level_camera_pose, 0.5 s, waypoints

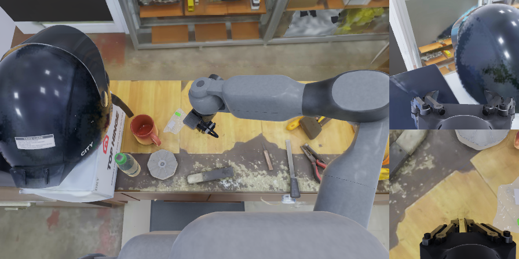R 26 906 320, -1 100 1, -81 -1 59, 13. L -555 556 182, 39 57 72, 88 0 -47, 89. Camera 926, 0 94 34, 100 0 0
R507727330499600501419499559013 L361639296539557572588500453089

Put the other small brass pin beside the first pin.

R507729331500600500427500568014
